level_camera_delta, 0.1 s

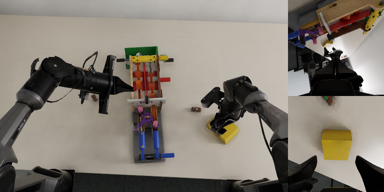R 288 775 211, 17 97 -19, 76 0 65, 87. L -51 601 270, 78 62 8, 14 -29 95, 0. Camera 840, -1 93 38, 100 1 0

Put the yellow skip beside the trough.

R500500500500500500501 L501484513485484487500
